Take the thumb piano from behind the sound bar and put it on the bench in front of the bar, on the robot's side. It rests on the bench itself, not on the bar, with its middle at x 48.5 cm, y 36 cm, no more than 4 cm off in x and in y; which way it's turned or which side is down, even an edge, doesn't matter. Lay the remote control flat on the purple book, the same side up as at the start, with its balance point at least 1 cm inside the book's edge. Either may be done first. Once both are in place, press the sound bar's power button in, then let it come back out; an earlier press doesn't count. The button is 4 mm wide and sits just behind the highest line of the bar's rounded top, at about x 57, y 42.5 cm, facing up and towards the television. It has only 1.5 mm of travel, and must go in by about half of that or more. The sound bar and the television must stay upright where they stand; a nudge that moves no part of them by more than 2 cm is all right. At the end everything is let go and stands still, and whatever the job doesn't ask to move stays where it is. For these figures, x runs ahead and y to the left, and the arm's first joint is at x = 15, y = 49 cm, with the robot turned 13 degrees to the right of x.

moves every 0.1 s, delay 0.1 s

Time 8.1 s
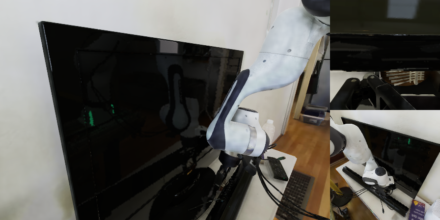C518 R559629390484599505440494420070e591468339

R502425492
R509424483498502501490
R514429474498502500490
R517445471497502500490
R517459471497502499490
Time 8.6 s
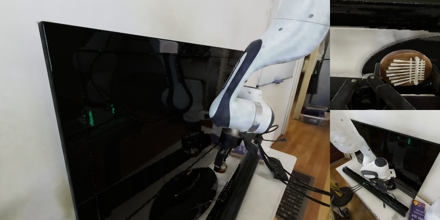C518 R558608391483598506441494420070e592454329

R513474476497502499490
R510485481498502499490
R507491485498502500490
R506494487498502500490
R505494489
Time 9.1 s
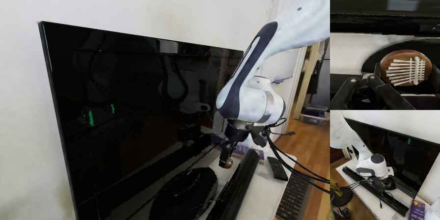C518 R561601387483598505440494420070e595447322

R505494490
R504494491
R504494491
R504494491
R504494491
R504494491
R504493492
R503494494
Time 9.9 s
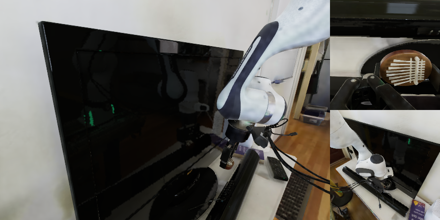C518 R561601386484599505440494421070e595446322

R502495496
R501497497
R501498498
hold
hold
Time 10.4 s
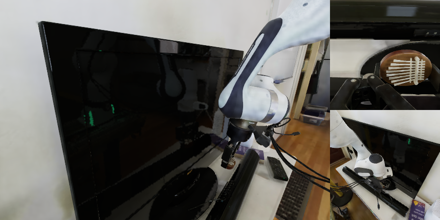C518 R562600385483599504439493421070e596445320

hold
R508498486499500499490
R515498474499500498490
R525496457498500496490
R531494446499500495490
R535495441500500494490
R536496439501500494490
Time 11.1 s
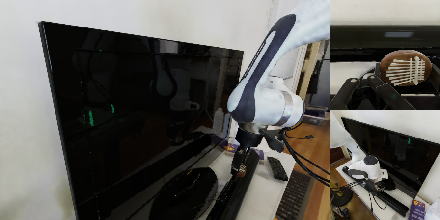C518 R569600373487599500439492421070e597442316

R530510447502500495490
R524523457502500496490
R515539475502500498490
R510553490
R506561501
